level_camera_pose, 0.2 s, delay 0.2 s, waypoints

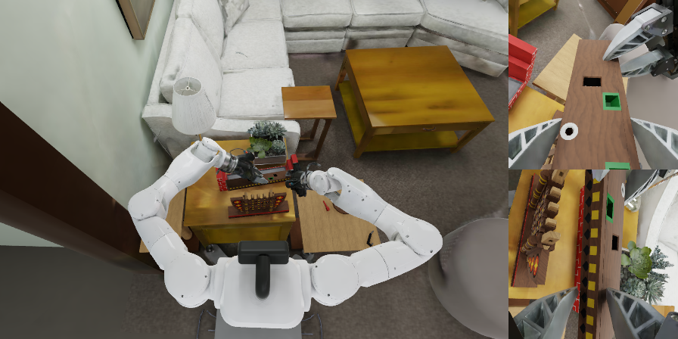R 147 1075 565, -41 79 46, -16 -56 81, 34. L 27 1064 562, 80 60 -8, 30 -51 -81, 63. Camera 1389, -1 87 50, 100 1 0
R537769391459579546484444581034 L507766391580560492530449419063

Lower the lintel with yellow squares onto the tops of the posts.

R546780388455579541509458590033 L505772388568573495525470408022
